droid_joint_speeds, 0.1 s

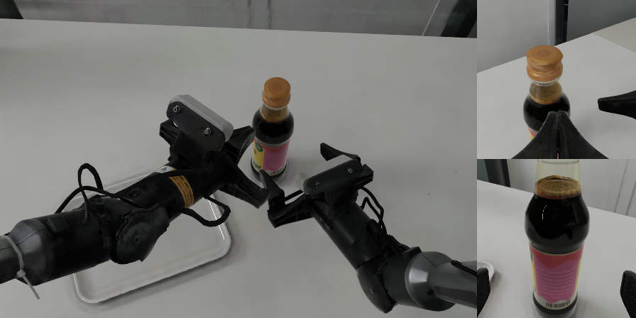R joints 32 100 -25 0 -54 1, 350 -90 139, 83 48 -28, 50 -86 1, 100. L joints -48 89 -46 -29 -23 20, 336 -13 228, 77 -55 -32, -59 -81 -1, 0. Camera 2 -26 722, 52 3 -85, 7 -100 0

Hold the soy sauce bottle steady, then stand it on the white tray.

[0.00, 0.01, -0.01, 0.00, 0.00, 0.00, 0.00, 0.00, 0.00, 0.00, 0.01, 0.00, -0.01, 1.00]
